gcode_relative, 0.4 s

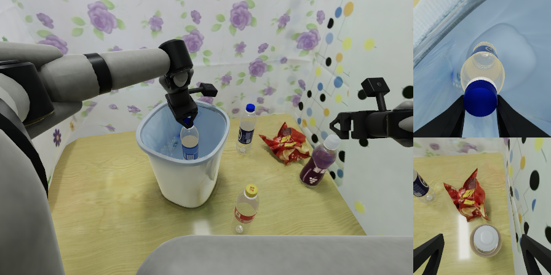R 485 -331 302, 72 7 -69, 9 -100 -1, 79. L 548 125 254, 8 -11 -99, -90 -42 -3, 31. Base. Camera 63 61 686, 70 0 -72, 0 -100 0

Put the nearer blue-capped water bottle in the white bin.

T1 G91 G1 X0.0 Y0.0 Z0.0 A0.0 B0.0 C0.0 S80.3
T2 G91 G1 X-1.0 Y0.2 Z-9.5 A0.1 B0.1 C0.0 S0.0
